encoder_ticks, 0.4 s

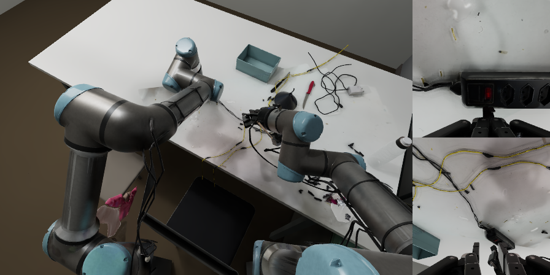R joints 84 -96 136 -168 -66 -27, 511 -115 221, 61 35 -71, -50 87 0, 29. L joints 65 -48 78 -138 -89 -3, 785 88 74, 29 -11 -95, 37 93 0, 0. Camera 0 49 952, 49 -1 -87, 1 -100 2
3003,952,3592,132,1302,1741,29,2790,1504,2930,482,1033,2016,0

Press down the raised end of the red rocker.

3003,954,3590,130,1304,1739,29,2790,1506,2935,474,1032,2017,0
